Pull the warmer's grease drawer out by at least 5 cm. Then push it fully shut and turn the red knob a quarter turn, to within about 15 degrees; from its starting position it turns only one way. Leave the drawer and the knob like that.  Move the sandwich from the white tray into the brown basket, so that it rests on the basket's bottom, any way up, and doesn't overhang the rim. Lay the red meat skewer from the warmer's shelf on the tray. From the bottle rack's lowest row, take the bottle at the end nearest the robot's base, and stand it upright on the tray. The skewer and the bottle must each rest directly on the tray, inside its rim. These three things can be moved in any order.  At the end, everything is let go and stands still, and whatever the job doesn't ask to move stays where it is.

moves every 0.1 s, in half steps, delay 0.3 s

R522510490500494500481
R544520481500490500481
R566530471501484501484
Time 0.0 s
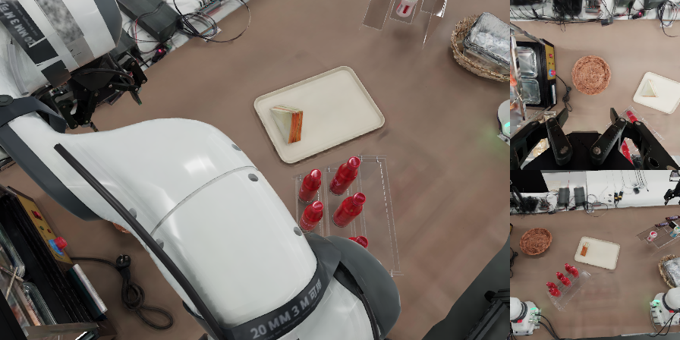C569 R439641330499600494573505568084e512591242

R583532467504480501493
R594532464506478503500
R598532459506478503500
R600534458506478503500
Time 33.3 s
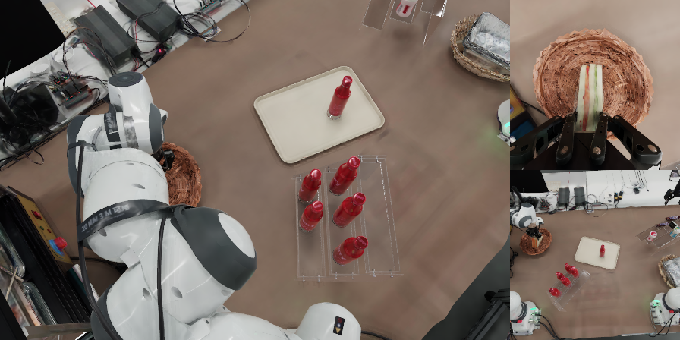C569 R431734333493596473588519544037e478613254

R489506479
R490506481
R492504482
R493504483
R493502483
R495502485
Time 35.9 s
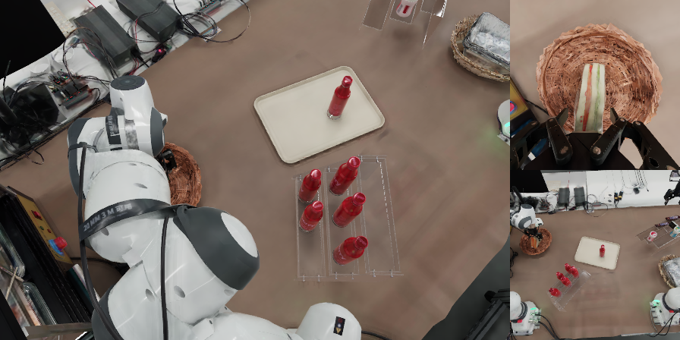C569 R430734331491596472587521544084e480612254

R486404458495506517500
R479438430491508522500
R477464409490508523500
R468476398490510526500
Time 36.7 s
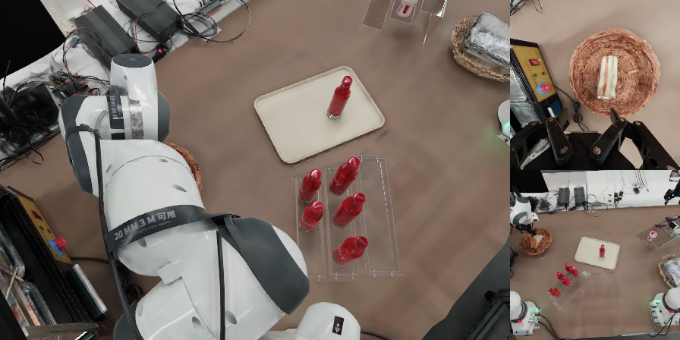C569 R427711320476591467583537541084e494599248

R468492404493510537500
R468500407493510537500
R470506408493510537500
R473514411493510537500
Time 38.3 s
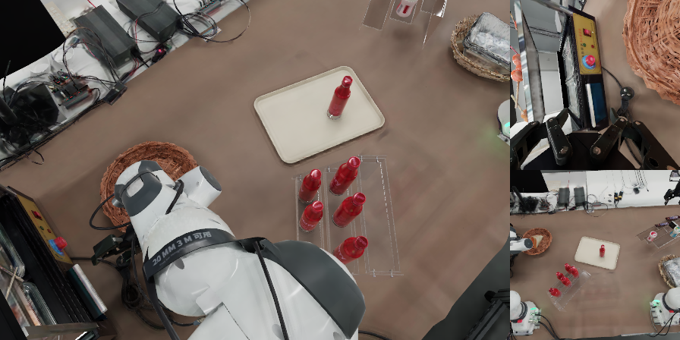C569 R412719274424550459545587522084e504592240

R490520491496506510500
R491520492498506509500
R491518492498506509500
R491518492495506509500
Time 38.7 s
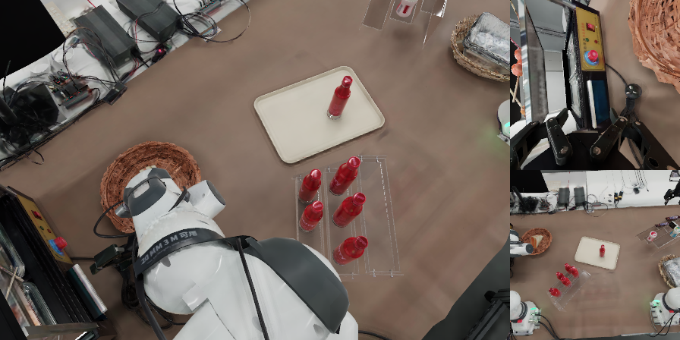C569 R411722269420543458539590519084e501594241

R493518493496504507500
R496516499497504506500
R496514504
R496510507
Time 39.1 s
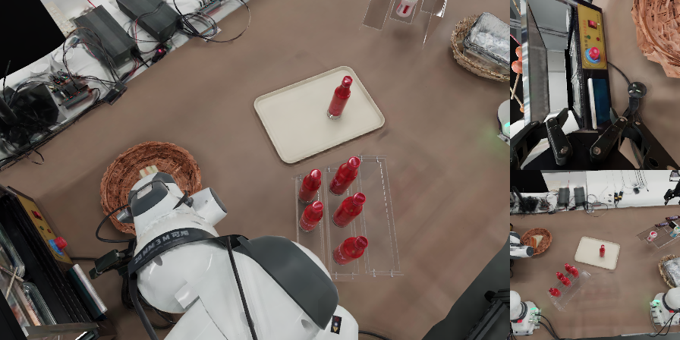C569 R410723266418539459535592518084e499595241

R498508509
R498508509
R496508507
R497508506
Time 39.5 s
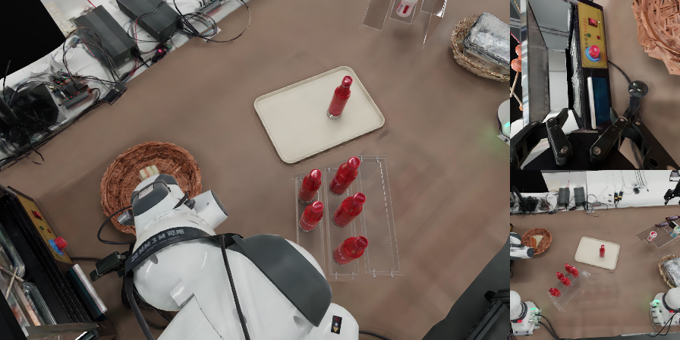C569 R409724266417538458534592518084e498595242

R499508504
R497506503
R497502503
hold
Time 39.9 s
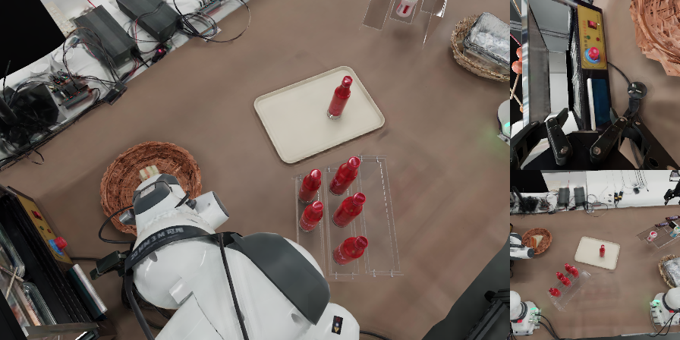C569 R409724266416537460533593517084e497596242

R496498502
R497498503
hold
hold
hold
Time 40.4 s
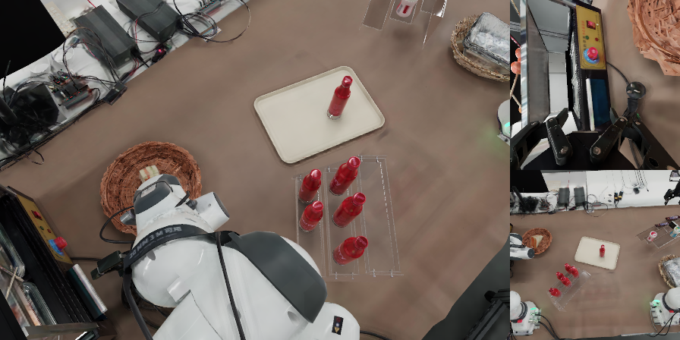C569 R409725267416537460533593516084e497596243

hold
hold
R483508492499500499460
R470514486499498499460
R459518482499498499460
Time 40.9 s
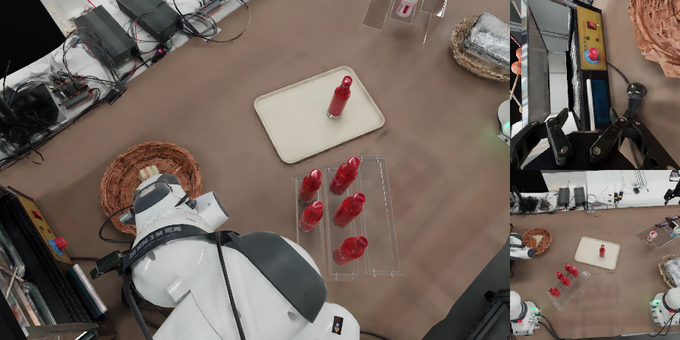C569 R409725267416537460533593517084e496596243

R465518485500498497469
R468520488500500497478
R472518489500500497487
R475516491
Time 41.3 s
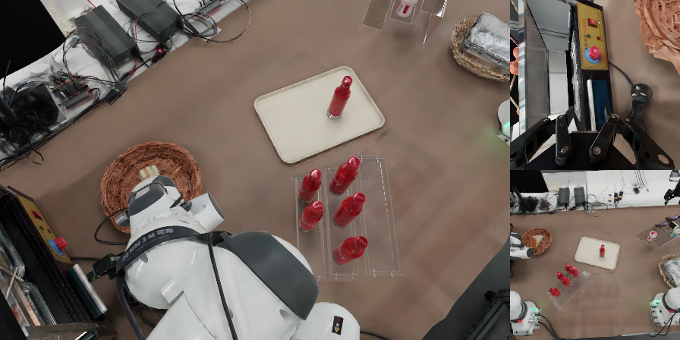C569 R406725265416537459533593516059e495597243

R477514493
R478514491
R478512491
R478512491
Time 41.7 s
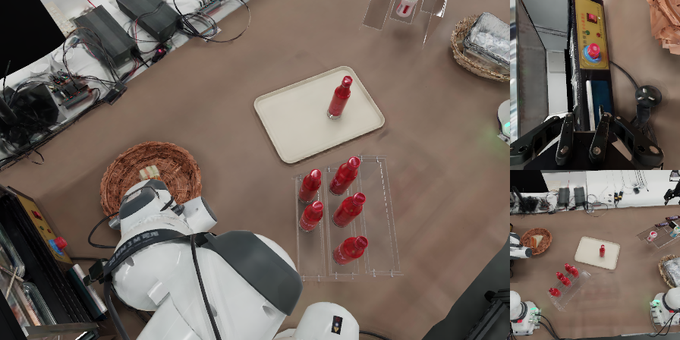C569 R402727264417536459533593516041e491599243

R483512492
R488510495
R494508497
R497506500
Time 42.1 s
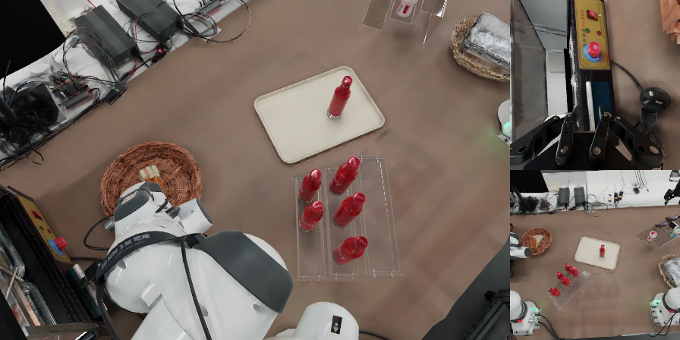C569 R399728262416536458532593516041e489600243

R497506500
R497506500
R497506500
R499506501
R500504500
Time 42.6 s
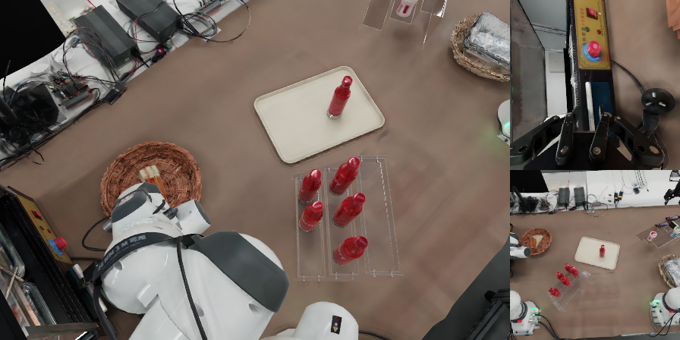C569 R398729262417536458532593516041e489600243

hold
hold
hold
hold
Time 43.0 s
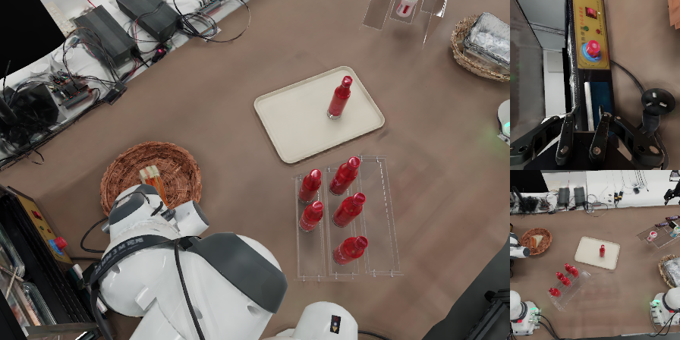C569 R398729262417537459533593517041e488600242

hold
hold
hold
hold
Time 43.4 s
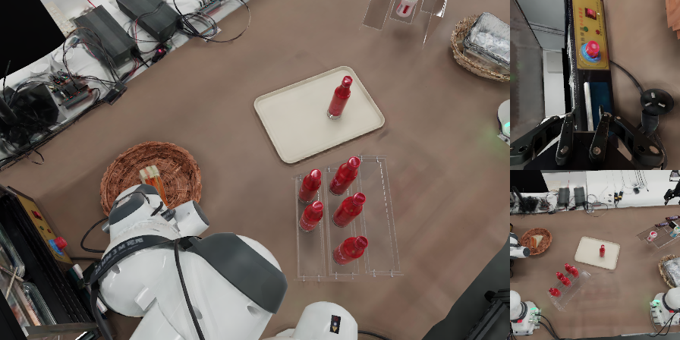C569 R398730262417538459534593517041e488600242

R500500500500498500460
R500500500500498500460
R500500500500498500461
R500500500500498500470
R500500500500498500478
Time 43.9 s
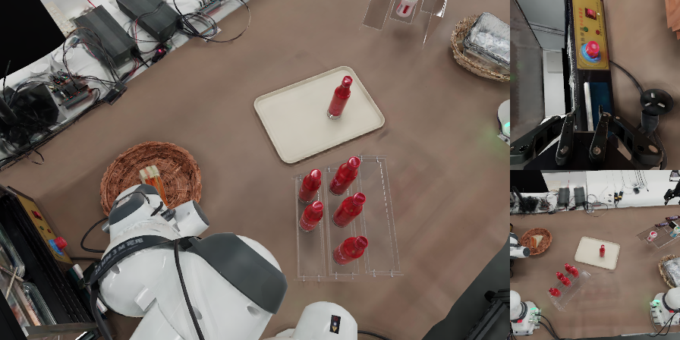C569 R398730262417538459534593517034e488600242

R501502501500498500487
R501502501500498500487
R518502513500498500487
R534502528
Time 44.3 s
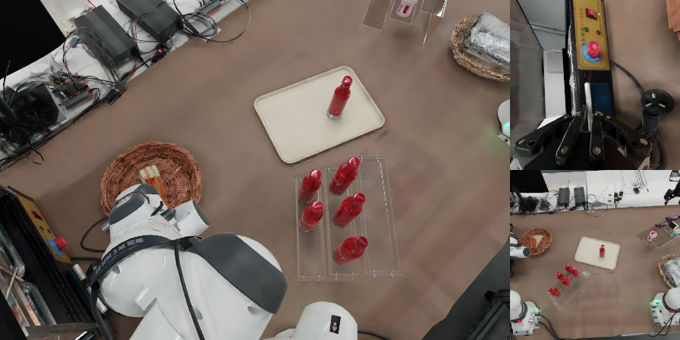C569 R398729262417537459533593517013e489600242

R546502539
R552502544
R550502543
R540502533
R533502529
R528502525
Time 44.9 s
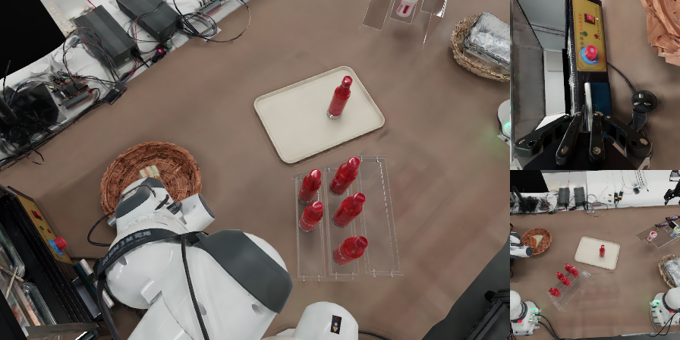C569 R403729267418538458533593518013e489600244

R527502524
R527502524
R528502525
R528502525
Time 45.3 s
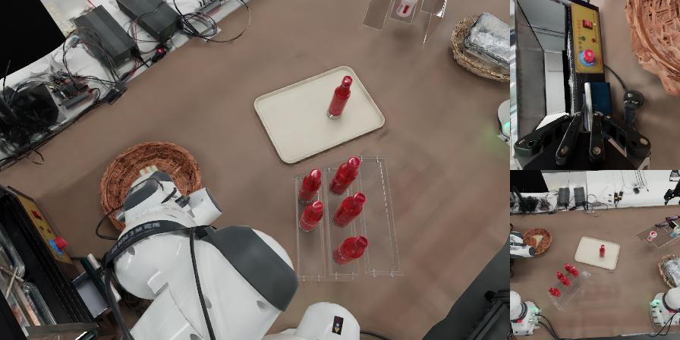C569 R406729269418538458534593517013e490600245

R525502523
R519502517
R515502513
R513502512
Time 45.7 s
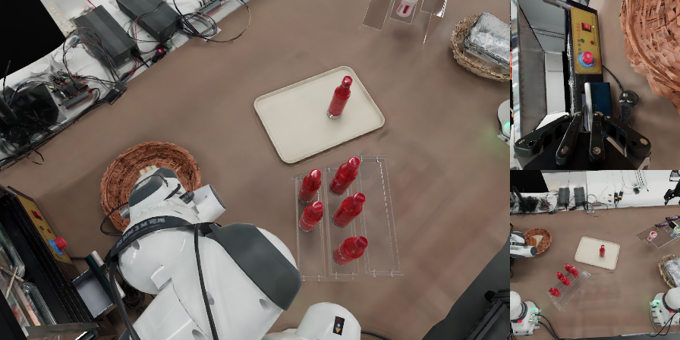C569 R408729271418538458534593517013e491600246

R513502512
R513502512
R512502511
R509502508
R504502504
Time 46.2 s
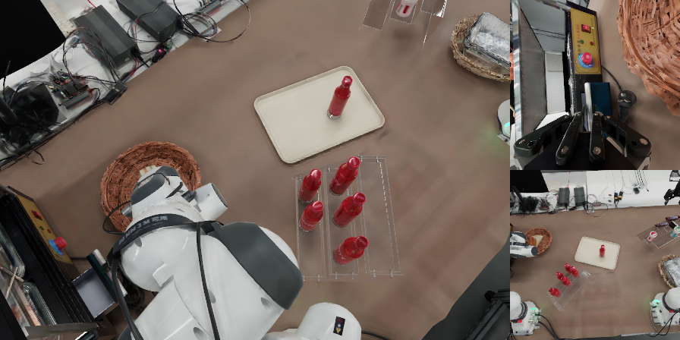C569 R409729272418538458534593517013e491600246

hold
hold
hold
R482502484
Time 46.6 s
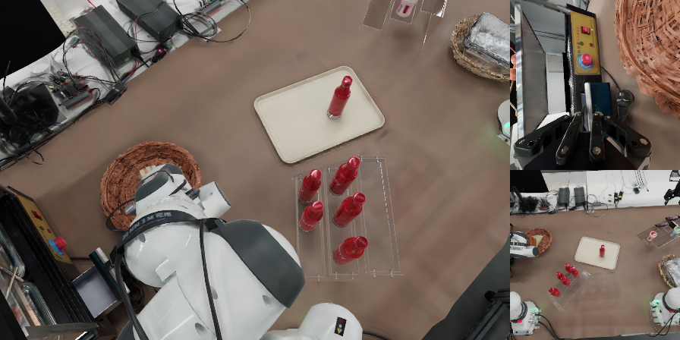C569 R410729273417537458533593517013e491600247

R463502467
R445502453
R435502444
R433502443
R449502455
R457502461
R463502467
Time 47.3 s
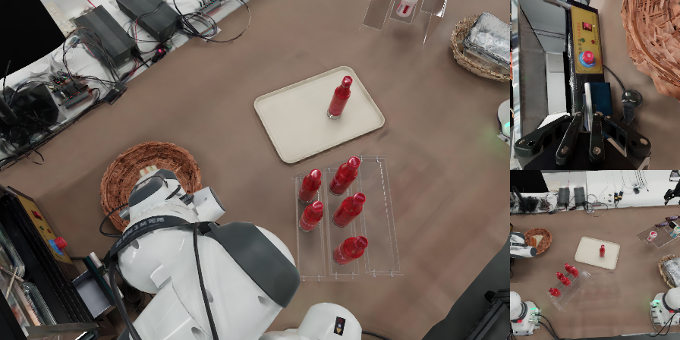C569 R406729269417536458533593516013e490600246

R464502468
R464502468
R464502468
R466502469
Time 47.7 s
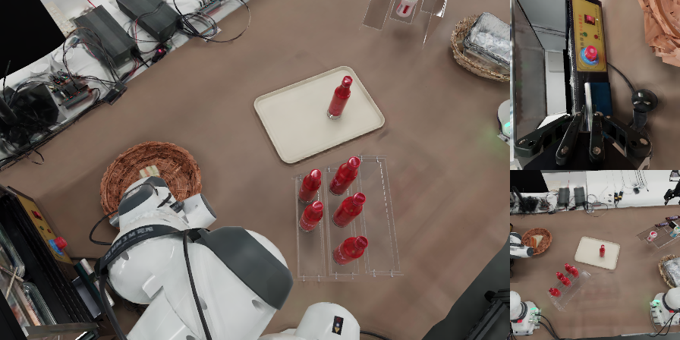C569 R401729265417536458532593516013e489600244

R466502469
R467502471
R472502475
R475502477
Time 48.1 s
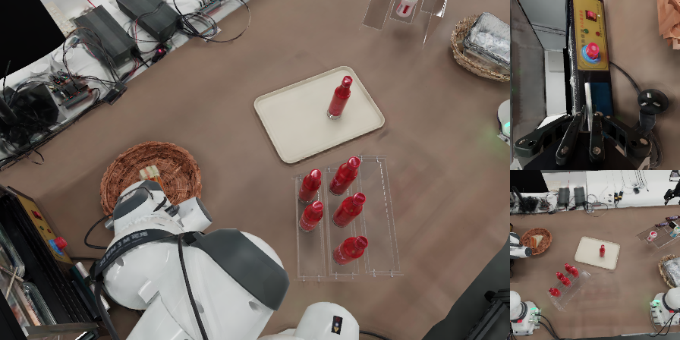C569 R399729263417536458532593516013e489600243

R478502480
R479502481
R479502481
R479502481
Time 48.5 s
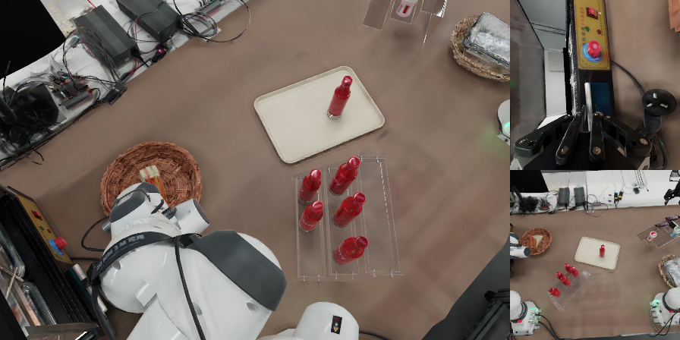C569 R398729262417536458532593517013e488600243

R479502481
R479502481
R475502477
R470502473
R466502469
R466502469
R466502469
R466502469
R466502469
R466502469
R466502469
R466502469
R466502469
R466502469
R481502485500502497540
R499502501500502497540
R499502501500502497540
R499498501500500497532
R512486514501500499524
R527476524501500499515
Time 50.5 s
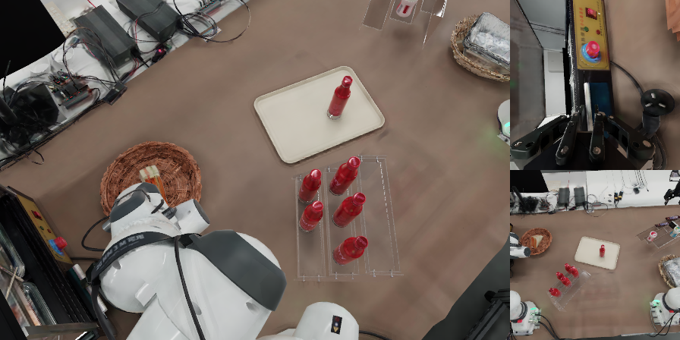C569 R398730263417537458533593516026e488601243

R529472537496508496507
R524464543491516495500
R499466534487526491500
R477470522482534487500
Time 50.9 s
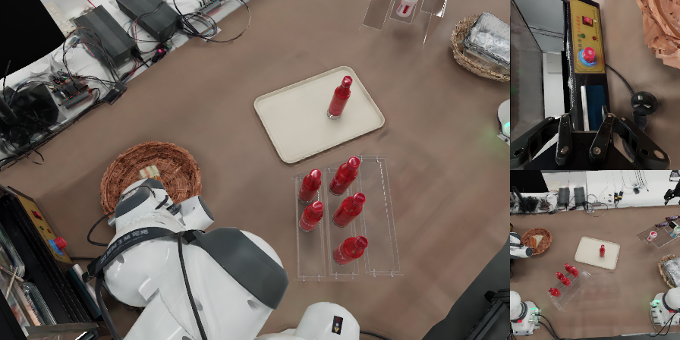C569 R401731267416538460534592516054e489601244

R460476515481542485500
R451480510479544484500
R446482506477546484500
R447484508477546484500
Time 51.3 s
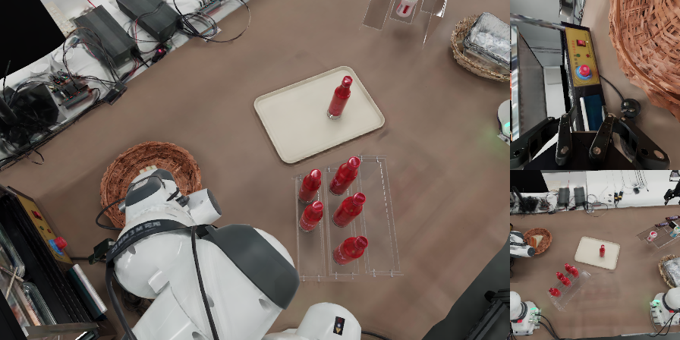C569 R402730277413540470540591506054e491600245

R445484513477548484500
R446484516478548483500
R444486517478548483500
R444486517478548483500
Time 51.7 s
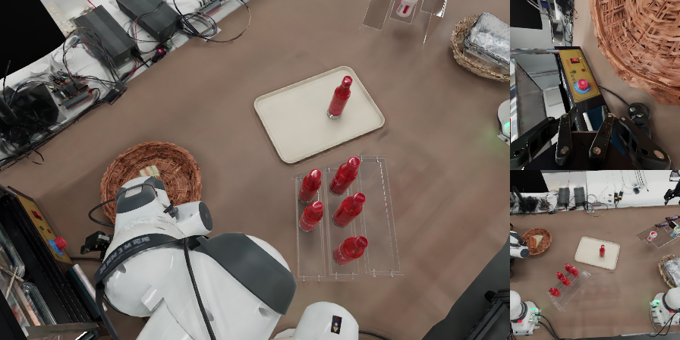C569 R396730282412545487547587486054e490599242

R440492516478546486500
R437500516478544486500
R434516508484532488500
R434528502488522492500
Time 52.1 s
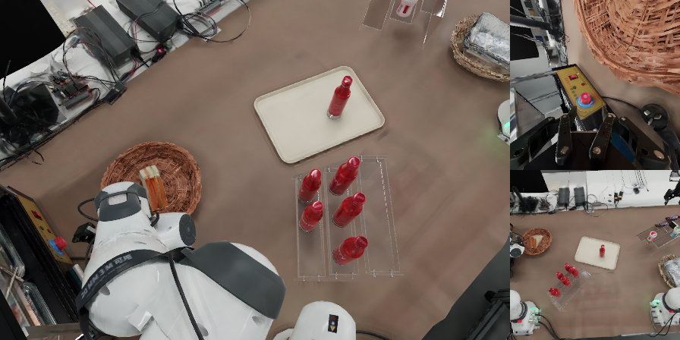C569 R389729288415553505548580464054e488599239

R437534495491514495500
R450532493494510495500
R456526490494506495500
R461518486496504496500
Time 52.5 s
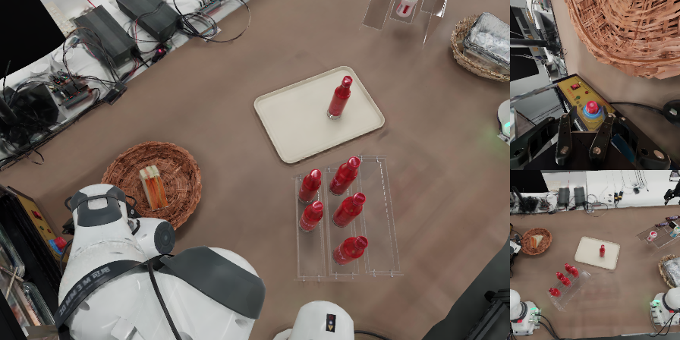C569 R382730292418556513545577454054e484602238

R464512484
R466508481
R468508479
R468508479
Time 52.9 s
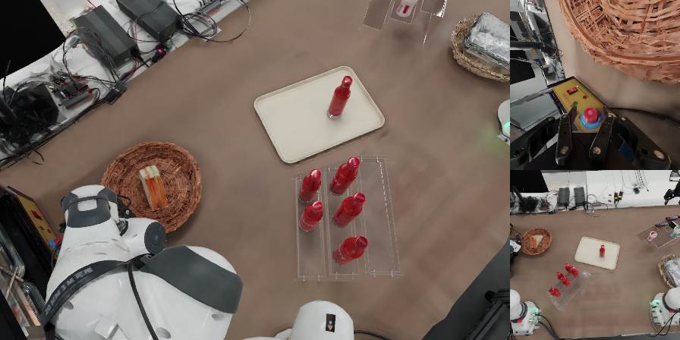C569 R378735293419557514545575452054e479606239

R469506478
R475504477
R479500476
R483496477
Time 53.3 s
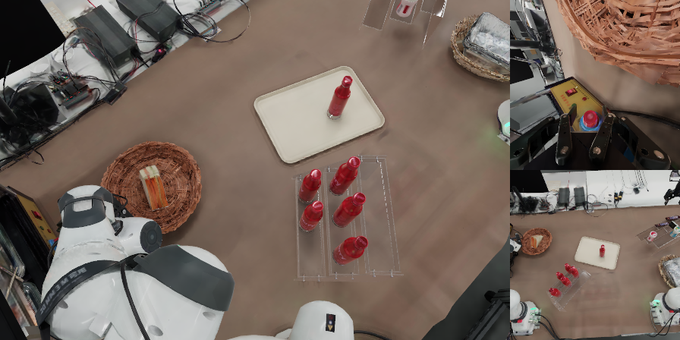C569 R375737294419557513545575452054e476608239

R485494475
R485494475
R486494477
R492494482
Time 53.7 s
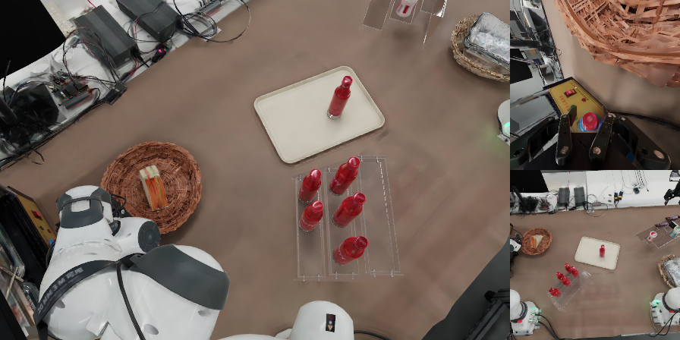C569 R374738294419557514545575452054e475609239

R498496493
R501496501
R504496504
R504496504
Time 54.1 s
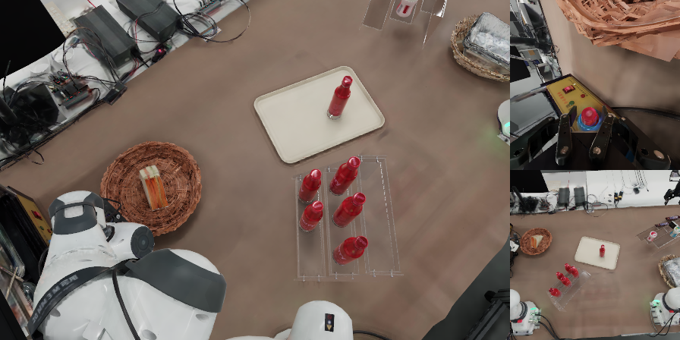C569 R372737291420558513546574451054e475609238

R504496504
R504496504
R503496503
R501496501
R501496499
R501496499
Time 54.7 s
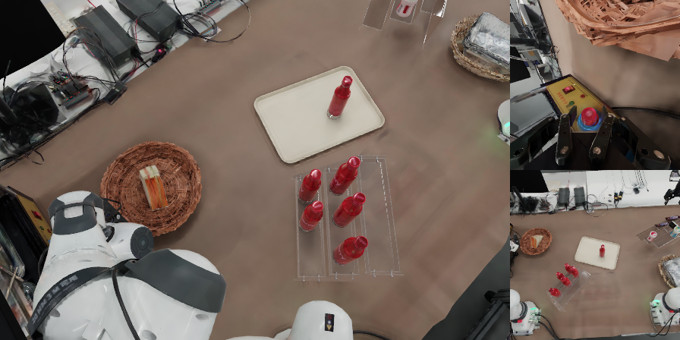C569 R372737291420558514545574450054e475609238

hold
hold
hold
R503500497
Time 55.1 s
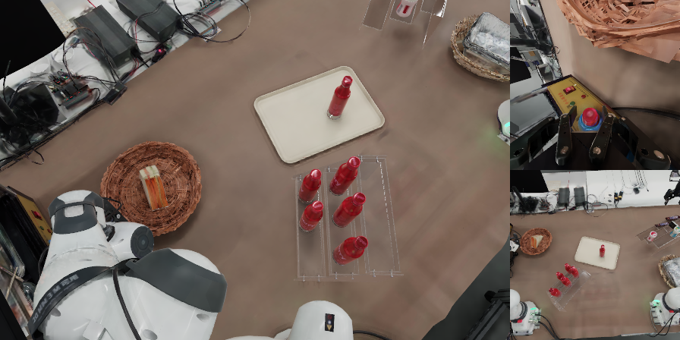C569 R372737292420558514545574450054e475609238

R503502497
hold
hold
hold
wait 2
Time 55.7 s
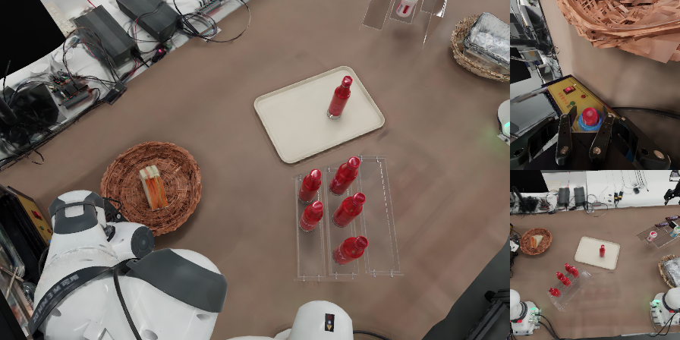C569 R372737291420558514545574450054e475609238

R497498497501500501460
R496498496501500501460
R496500496501500501460
R496500496500500500460
R496500496500500500466
R496500496500500500467
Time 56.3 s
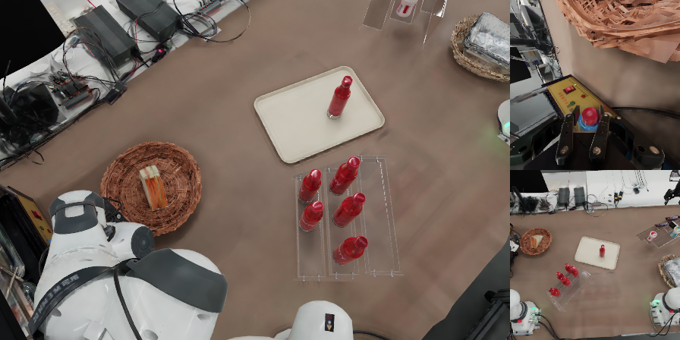C569 R372737291420558514545574450038e475609238

R496500496500500500467
R496500496
R496500496
R496500496
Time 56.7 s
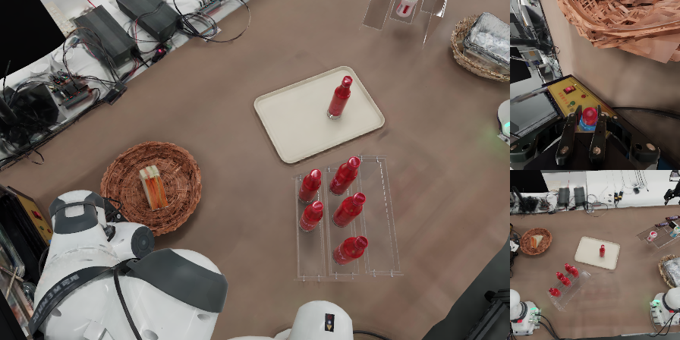C569 R372737291420558514545574450033e475609238

R496500496494500495490
R497500495490500491490
R497502495479500481490
R497502495472500475490
R497502495469500472490
R497502495467500471490
R497502495467500471490
R497502495467500471490
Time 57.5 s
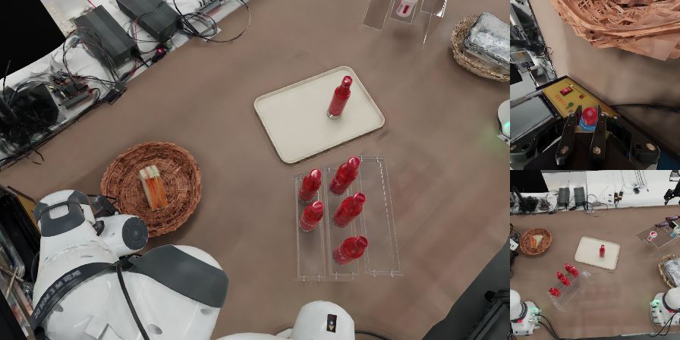C569 R372737291425565508551566444033e475609239

R497502495470500470490
R497502495469500472490
R497502495466500472490
R498500493464500471490
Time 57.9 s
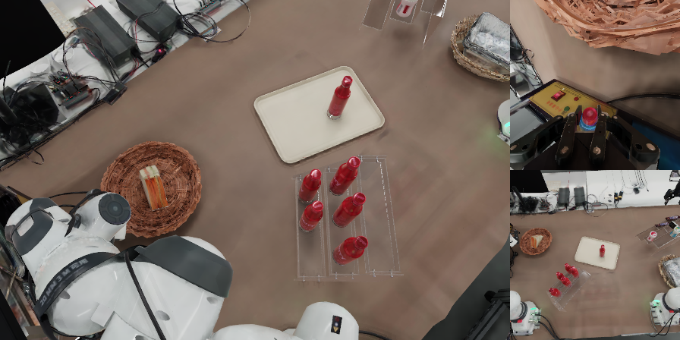C569 R373737291437577496560545434033e476609242

R498500493463500469490
R498500493463500469490
R498500493464500468490
R498500493464500468490
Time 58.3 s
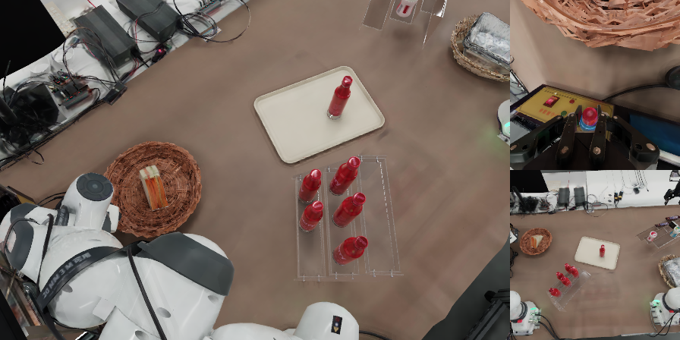C569 R373737291446583485564529429033e476610243

R498500493464500465490
R498500493464500465490
R497500495463500464490
R497500495463500464490
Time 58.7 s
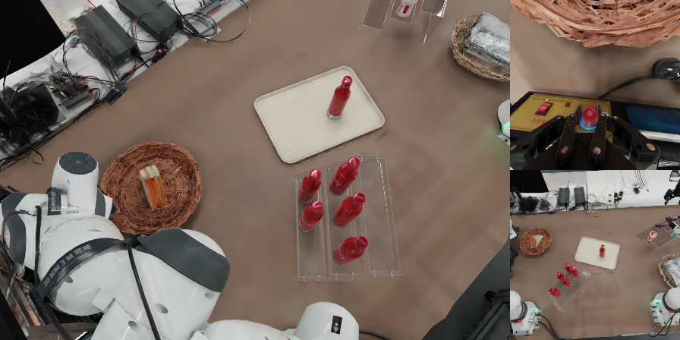C569 R373737290457586472567509426033e473613246

R497500495463500464490
R497498495463500464490
R497498495464500462490
R497498495464500462490
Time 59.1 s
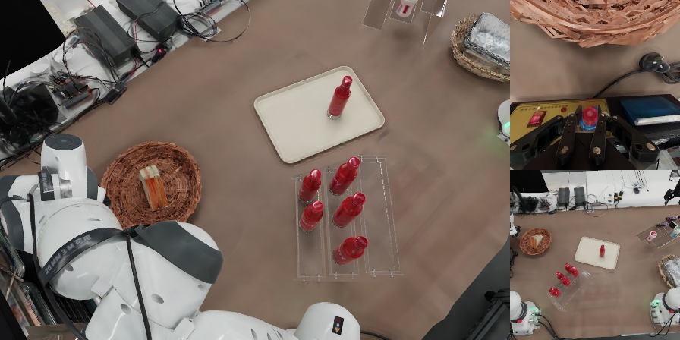C569 R374737290469585458567488427033e470619250

R497498495464500462490
R497498495464498462490
R497498495465498464490
R497498495467498465490
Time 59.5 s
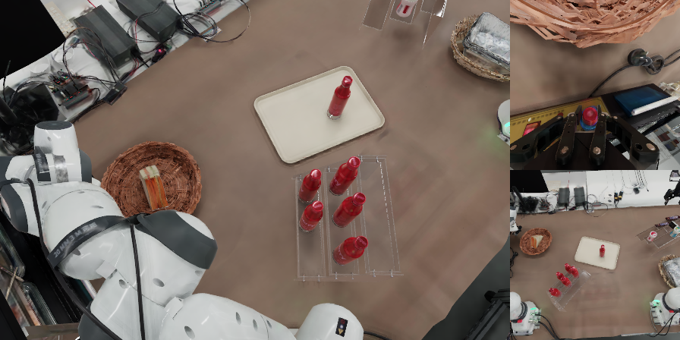C569 R374737290482580442563464431033e466631258

R496498496473498467490
R496498496477498471490
R496500496485498478490
R494500497492498485490
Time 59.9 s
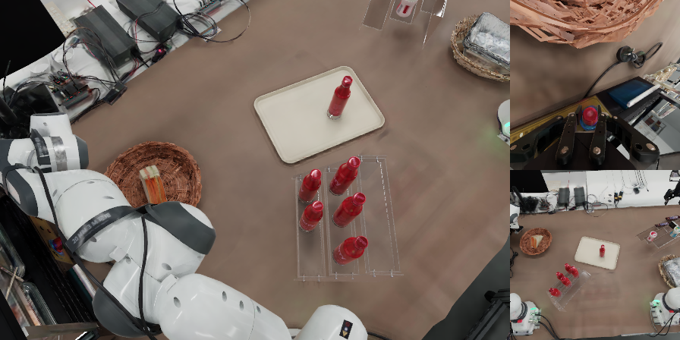C569 R374737289491572432558448437033e464643264

R494500497497498489490
R494500497500498492490
R494500497500500494490
R494500497
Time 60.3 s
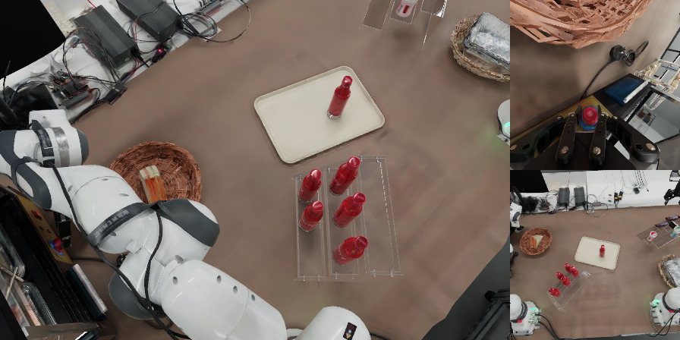C569 R374737289497567426554439442033e464655269

R494500497
R494500497
R494500497
R494500497
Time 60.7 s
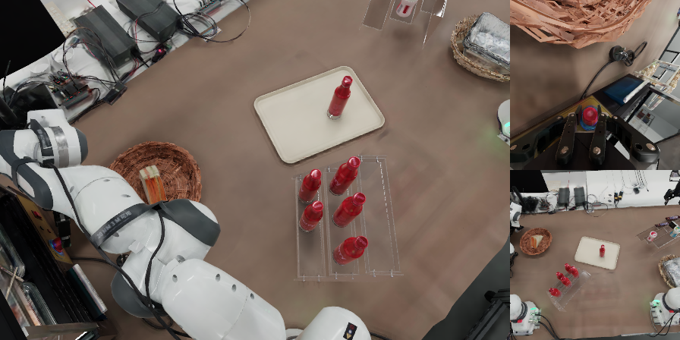C569 R374737289498567426553438443033e464658270

R494500497
R494500497
R497500500501500496521
R499500501501500496521
